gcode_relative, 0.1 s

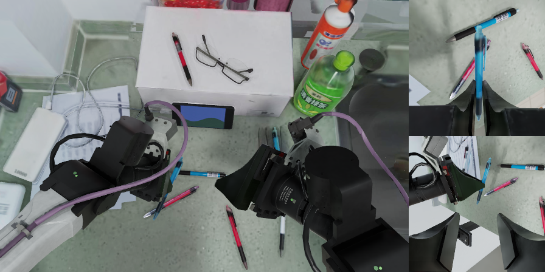R 312 -58 226, 50 63 -60, 3 -70 -71, 51. L 324 73 93, 29 -44 -85, -32 -88 35, 8. Camera 220 -15 760, 31 2 -95, 8 -100 0

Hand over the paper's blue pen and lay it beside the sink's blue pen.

T1 G91 G1 X1.4 Y3.9 Z-9.6 A-0.2 B0.7 C0.0 S51.4
T2 G91 G1 X5.5 Y-8.5 Z5.3 A-3.0 B1.0 C2.7 S0.0
